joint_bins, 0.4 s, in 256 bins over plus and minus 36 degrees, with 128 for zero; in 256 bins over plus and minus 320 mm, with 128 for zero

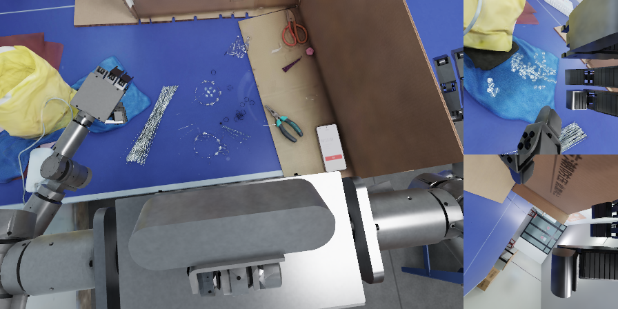R joints -160 55 -72 122 10 88 155, 264 -500 346, 94 0 -34, -34 1 -94, 104, tips -60 -37 150, -94 -156 147, -68 -175 144, -5 -90 64. L joints -75 -41 -74 123 -149 0 -45, 429 308 119, 16 10 -98, 97 -18 14, 21, tips -57 92 118, -57 116 114, -33 140 123, -11 105 32. Camera 65 -2 910, 17 -2 -99, -12 -99 0

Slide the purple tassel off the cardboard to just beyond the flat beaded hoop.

128 128 128 128 128 128 128 216 128 128 128 128 128 128 128 128 128 128 128 128 166 169 81 170 182 135 47 46 128 128 128 128 128 128 128 128 128 128 128 128
